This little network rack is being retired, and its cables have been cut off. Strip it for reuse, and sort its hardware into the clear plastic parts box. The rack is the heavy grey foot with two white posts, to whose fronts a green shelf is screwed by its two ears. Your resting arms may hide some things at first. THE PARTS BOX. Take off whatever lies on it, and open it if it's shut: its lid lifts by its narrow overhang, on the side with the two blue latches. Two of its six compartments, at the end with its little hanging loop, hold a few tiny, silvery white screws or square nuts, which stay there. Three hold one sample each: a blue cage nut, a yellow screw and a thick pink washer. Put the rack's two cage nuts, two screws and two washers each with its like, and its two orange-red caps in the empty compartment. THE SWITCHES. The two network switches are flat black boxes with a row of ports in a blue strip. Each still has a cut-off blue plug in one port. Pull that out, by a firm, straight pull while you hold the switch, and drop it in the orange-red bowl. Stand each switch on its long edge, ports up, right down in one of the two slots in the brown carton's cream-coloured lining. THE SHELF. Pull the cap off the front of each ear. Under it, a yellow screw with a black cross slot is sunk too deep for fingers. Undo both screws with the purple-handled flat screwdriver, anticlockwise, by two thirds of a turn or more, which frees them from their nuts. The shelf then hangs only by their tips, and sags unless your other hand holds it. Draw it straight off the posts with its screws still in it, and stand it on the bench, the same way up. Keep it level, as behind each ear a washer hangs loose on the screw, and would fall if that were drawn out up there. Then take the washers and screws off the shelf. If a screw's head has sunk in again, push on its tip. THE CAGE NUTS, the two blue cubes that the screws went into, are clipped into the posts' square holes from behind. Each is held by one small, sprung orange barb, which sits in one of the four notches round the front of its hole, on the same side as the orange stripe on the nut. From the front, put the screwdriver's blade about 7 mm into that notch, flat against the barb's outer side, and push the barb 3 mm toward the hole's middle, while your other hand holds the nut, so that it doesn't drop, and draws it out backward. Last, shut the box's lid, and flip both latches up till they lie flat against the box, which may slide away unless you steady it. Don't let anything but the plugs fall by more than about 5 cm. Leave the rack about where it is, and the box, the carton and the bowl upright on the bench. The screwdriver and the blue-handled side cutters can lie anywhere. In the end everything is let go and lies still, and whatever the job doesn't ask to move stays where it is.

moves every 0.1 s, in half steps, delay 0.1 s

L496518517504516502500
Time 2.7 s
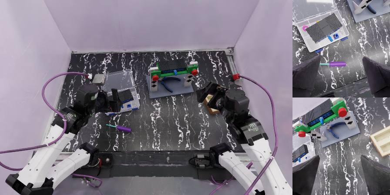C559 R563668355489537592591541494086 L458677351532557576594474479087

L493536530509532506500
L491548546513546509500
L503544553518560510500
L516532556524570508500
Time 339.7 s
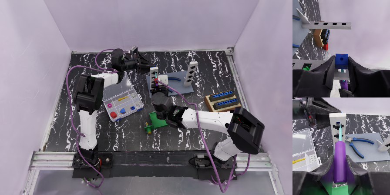C559 R509684375491514599600499509022 L507685409597505524505400501024

R502502480 L444504493
R505502471 L424512484500498504490
R507504462 L410518477502498506490
R527510452 L426512469513498518490
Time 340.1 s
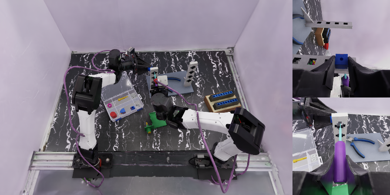C559 R508683374490514598599500511022 L500688410596507525506400504024

R546520445 L447506465523500526490
R572536464492502495490 L467512462526500533490
R587542485490500495490 L474524462526500538490
R588548504487496494490 L476540466521496537490
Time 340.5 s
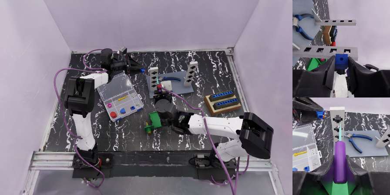C559 R513683367488514598599499513022 L492687407595514528515401495024

R588556515485494491490 L475552468517494539490
R582564517481488488490 L474554469517492539490
R573564515483486487490 L473548472517494539490
R572564513481482486490 L474542469519498538490
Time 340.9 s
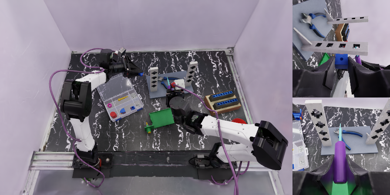C559 R527687370488520597599499512022 L489691404591526532531406488024

R571564512481480486490 L475540468520500539490
R567562509481480486490 L477540467517502539490
R567564501483478487490 L475544461516508540490
R563568491483474492490 L478544457515512543490
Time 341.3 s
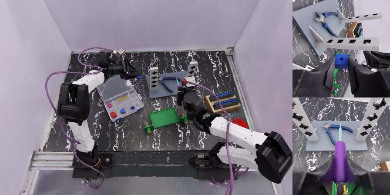C559 R541693374486527595599497516022 L486694402586537536546414480024

R553564486487474494490 L483540459512514537490
R554562480488474496490 L484536456514518541490
R551560475490472499490 L482528457516520544490
R538552478490474499490 L485516465516518537490
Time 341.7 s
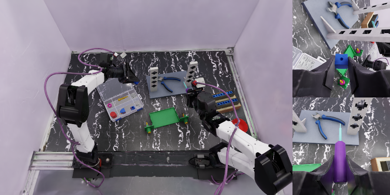C559 R552700374481532593598496521022 L483701397580551532559424475024

R539556475491474501490 L484512463519520538490
R534560476489470502490 L481516462520520542490
R523554476492474503490 L484514467517516534490
R519558481497478502490 L483514466517518539490
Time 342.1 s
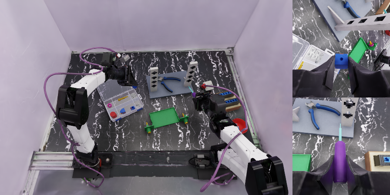C559 R563707371476537590596499527022 L481704392572562530569437465024

R502558485501478502490 L479516463518520540490
R498570489501480502490 L474520459517526546490
R502570496503488501490 L474520455517532549490
R493560500507490500490 L471522454512536549490
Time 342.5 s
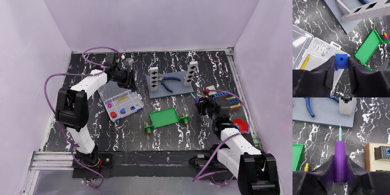C559 R566717369470541586595501532022 L479707388563573528575452455024

R492548503513492501490 L471520457510540546490
R495524508519494500490 L469518455507542545490
R495516508517496501490 L469520455506544546490
R497514499512496500490 L470524453504546547490
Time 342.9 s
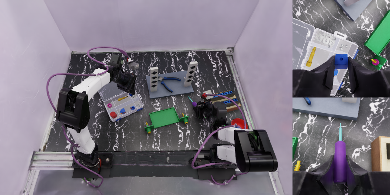C559 R565726369467541585594502535022 L477709383551583522574470440024

R500514496507498500490 L469528451501546547490
R501512490 L467530452501544547490
R500510488 L465532456499540543490
R500510486 L469528463497532537490
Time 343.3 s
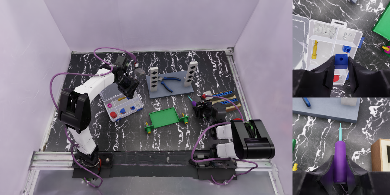C559 R565727370467538587593500536022 L475710377539591516565485426024

R501510487 L472526468497528533490
R501510487 L475524471498526530490
R500508488 L477524472497524528490
R499508491 L478524473495522527490
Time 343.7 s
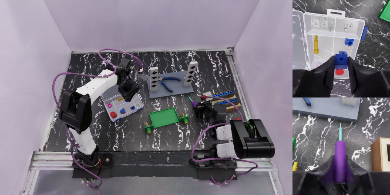C559 R565727370467537587593500536022 L472712374528595513557494418024

R498508494 L478524473495522527490
R500506496 L477526472495522527490
R500506496 L480524475492518521490
R500506496 L482524478492512517490
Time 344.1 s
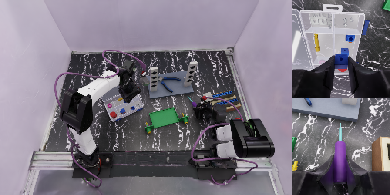C559 R565727369466536587593500536022 L471712372522597513550500413024

R500506496 L483524480491508513490
R500506496 L484524482491506513490
R500506496 L487524482490506511490
R500506496 L488524481490504511490
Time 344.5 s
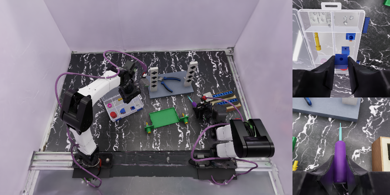C559 R565727369466536587593500536022 L471713372519597512547502412024

R500506496 L489522483491504508490
R500506496 L492516484494502506490
R500506496 L494510487
R501506497 L496506493
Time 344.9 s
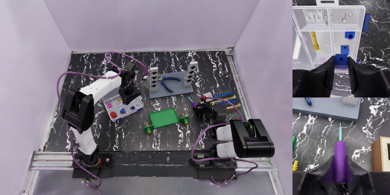C559 R565727369466536587593500536022 L469715370516598509546501411024

R501506497
R499506498
R501506497
R501506497497500499515 L504500502501514494490
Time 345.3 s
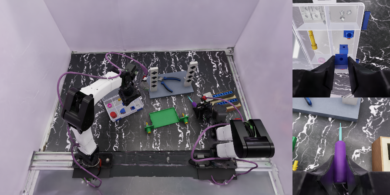C559 R565727369466536587593500536022 L469716369515599508546500411024

R499506498497500499515 L507500503502530492490
R500502500498500501514 L509502504502542489490
R499488510 L515500505504550483490
R499480513510500501500 L518500505504554481490
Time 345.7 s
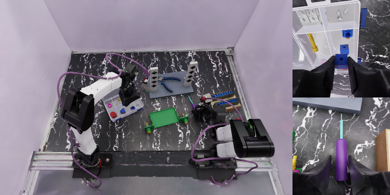C559 R565731367466541585593502536036 L469717369516598506534500406024

R500480514510500501500 L519498507505554478490
R500458514510500501500 L518496510507554477490
R499438513509500499500 L516494511507554477490
R504418510507500500500 L516500511506542480490
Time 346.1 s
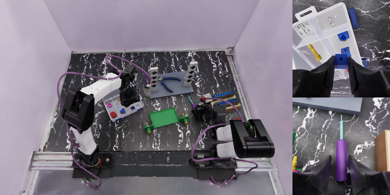C559 R565729367466540585593501536036 L470718368523597500510498400024

R508416505 L515506509505528482490
R518444487486506500500 L514516508503514486490
R528472473470510498500 L511524507502506489490
R540482463462516496500 L511530510502502489490
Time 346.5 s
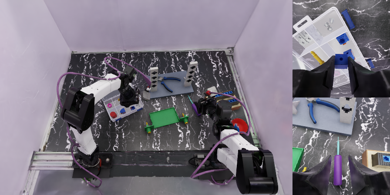C559 R566711371467530589594498535036 L471720368527596498495499400024

R554482459459522495500 L511534510501500490490
R564480452458526493500 L511532510501500490490
R565482449458528493500 L510524512501500490490
R557488452461524494500 L509516511501500490490
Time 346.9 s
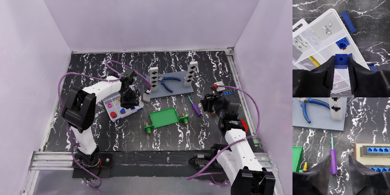C559 R573703368476541588597500526036 L471725368527596498494500400024

R548492456466522495500 L509508511501498490514
R541496460471518495500 L508506509499498491507
R535494466475516494500 L507506507497498492505
R531490474481514496500 L506504506497498492500
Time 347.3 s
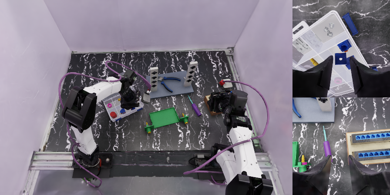C559 R580700363485552584599502516036 L472726369528596499493501400033

R527488478485512495500 L506504506497498492500
R524488482488510496500 L506502506497498492500
R523488483490510495500 L505502504498498494500
R522488486490508495500 L506502501
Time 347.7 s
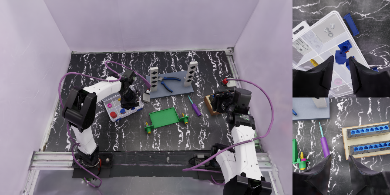C559 R583698361489557582599502512036 L472726369530596499494500400031

R522486486491508494500 L506500501
R520488487492508495500
R515492490494506494500
R512494493495504496500
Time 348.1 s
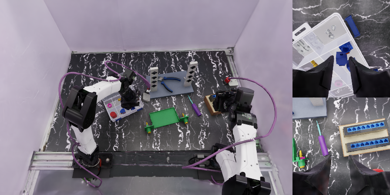C559 R585697360492559580600501509036 L472727370531595498494500400031

R508494495497504495500
R510492496
R508492497
R506492498
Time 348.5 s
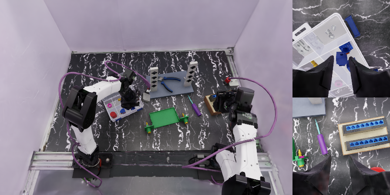C559 R585697359493560579600501508036 L472726370531595498494500400031

R503496498
hold
hold
hold
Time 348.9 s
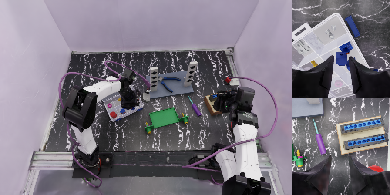C559 R586696359495561579600499507036 L472726370531595498494500400031

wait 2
L497468499
L499434498
L506422494498490501500
L515414490499482503500
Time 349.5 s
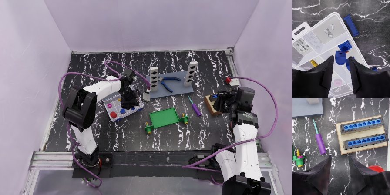C559 R586696359495561579600499507036 L472725369531595497494499400031

L516432480496466505500
L518446469493456507500
L518458472492448510500
L517464478494442509500
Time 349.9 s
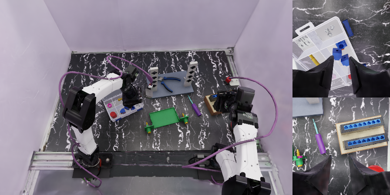C559 R586696359495561579600499507036 L475719367529596497506495400031

L520466483496440509500
L520470483495438510500
L521470484495438510500
L522472486495438510500
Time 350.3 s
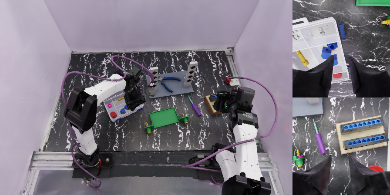C559 R586696359495561579600499507036 L478718363524597498531490405031

L521480484493438511500
L522486482490438511500
L522490482490438511500
L522490482491438513500
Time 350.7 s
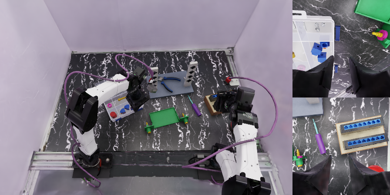C559 R586696359495561579600499507036 L481716360521598499555488418031

L522488482491438513500
L523486483491438513500
L523488483491438513504
L522488482491438513500
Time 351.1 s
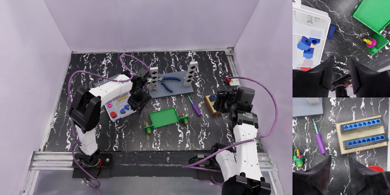C559 R586696359495561579600499507036 L484716356516599498575486436031

L522490482491438513505
L523488481491438513500
L524488482491438513500
L524490482491440513500
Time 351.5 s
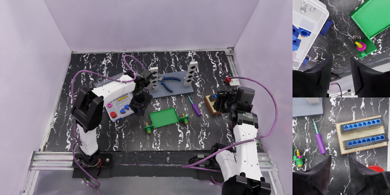C559 R586696359495561579600499507036 L487716353512599496590487459035

L523490481491440515500
L522490482491440515500
L522490482491440515500
L522490482492440514500
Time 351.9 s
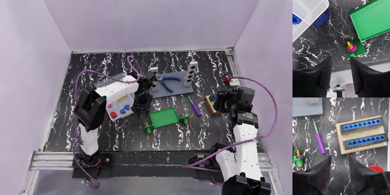C559 R586696359495561579600499507036 L491716350509599492598490485035

L520490480490440514500
L523492481491440513500
L518492487493454511500
L516494488495466508500
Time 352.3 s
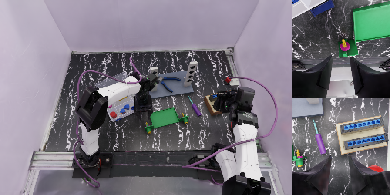C559 R586696359495561579600499507036 L493717347506599489599495511035

L514498489497478507500
L514500489498482504500
L513502487498486504500
L509506492498490504500
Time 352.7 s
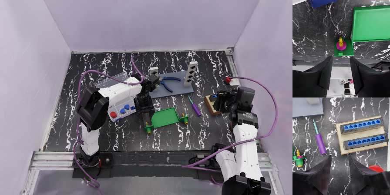C559 R586696359495561579600499507036 L495717345505599488598498522035

L506514494499494503500
L502514496
L501512497
L500506496
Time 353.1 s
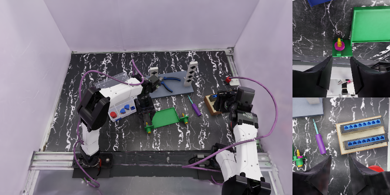C559 R586696359495561579600499507036 L496718345505599487597498524036

L501504497
L500504496
L500504496
L500504496
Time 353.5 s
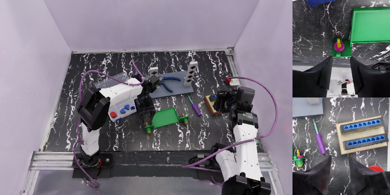C559 R586696359495561579600499507036 L496718345506599488597498525036

L498504497
L496502498
hold
hold
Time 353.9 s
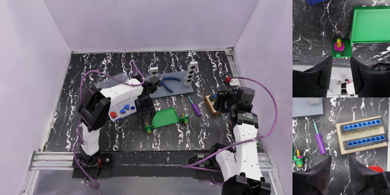C559 R586696359495561579600499507036 L496719344505599487597498525036

hold
L495508492501498502505
L492518484501498502505
L494522483501498502505
L501518490
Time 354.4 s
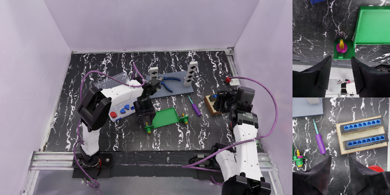C559 R586696359495561579600499507036 L495722342503599485597501526040

L510514501506498494500
L511518502507498493500
L510512505506500494500
L511512502506500494500
